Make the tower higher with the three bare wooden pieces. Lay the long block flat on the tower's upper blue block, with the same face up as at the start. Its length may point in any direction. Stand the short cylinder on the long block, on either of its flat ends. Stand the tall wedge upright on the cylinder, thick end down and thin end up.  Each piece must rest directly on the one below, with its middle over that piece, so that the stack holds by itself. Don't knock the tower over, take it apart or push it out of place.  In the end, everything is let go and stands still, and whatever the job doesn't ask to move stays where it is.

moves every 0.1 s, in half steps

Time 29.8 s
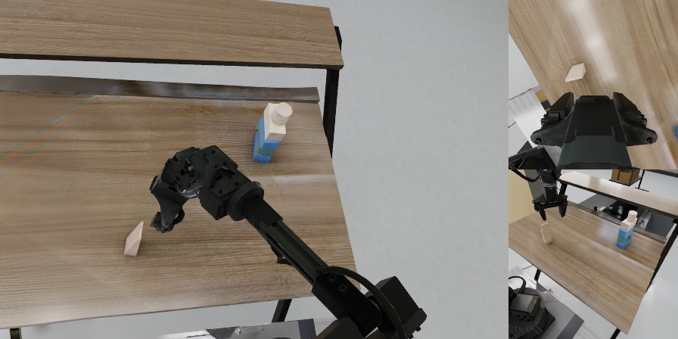C560 R515671318484599502474497404051

R475516471503480503500
R481512477501484501500
R485510481501486501500
R491506489501490501500
R494506492501490501500
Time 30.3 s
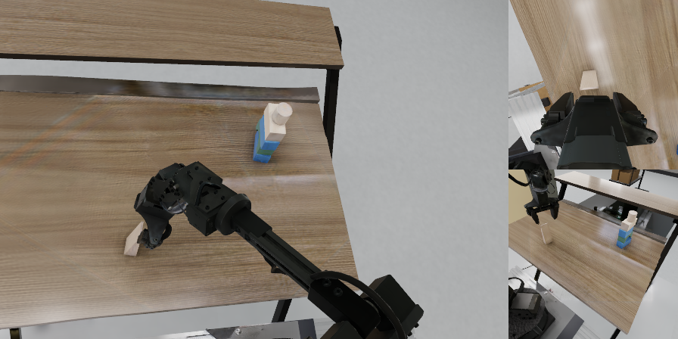C560 R511673314482598501485499401051

R493508493501488501500
R493510493501488501500
R493512493501488501500
R493512490500488500500
R496510493500494500500
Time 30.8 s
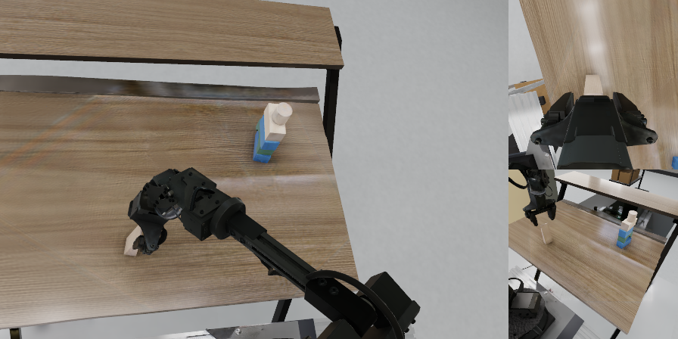C560 R509675313480598501494500400051

R498506496
hold
hold
hold
R500506500
R499512501
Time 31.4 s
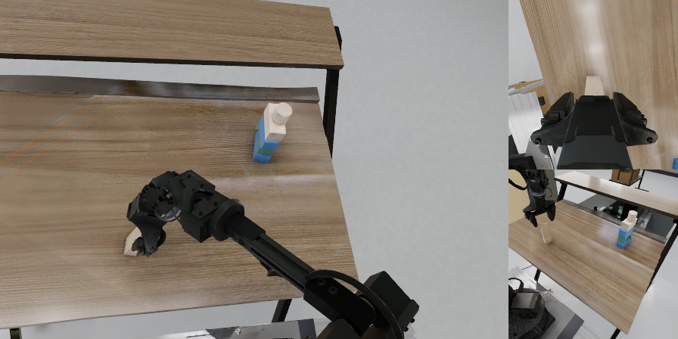C560 R508676312480598501494500400051

R499514499
R499514499
R499514499
R500514500
R497514500
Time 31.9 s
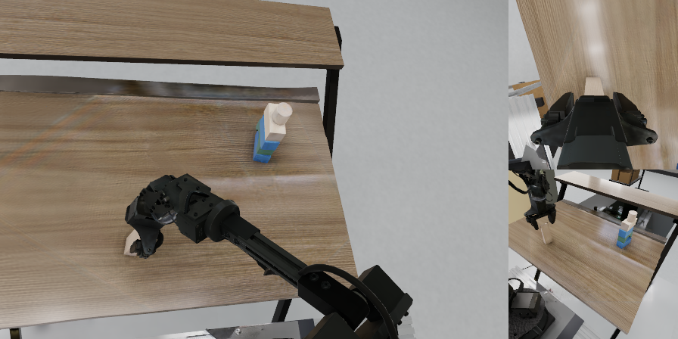C560 R508679313480598501494500400051

R500516500
R499514499
R499514499
R497516500
R499514499
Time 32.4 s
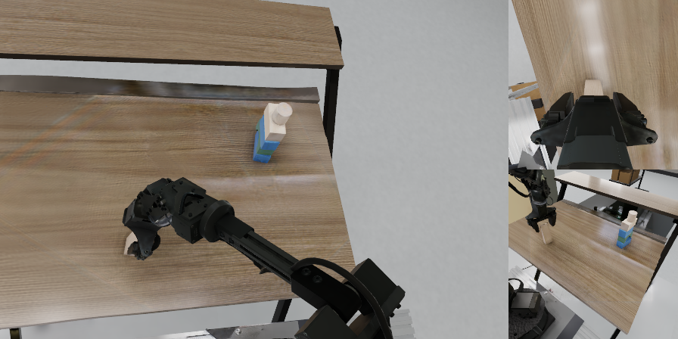C560 R507683313480598501494500400051

R499514499
R500514500
R499514499
R499512499
R497512500
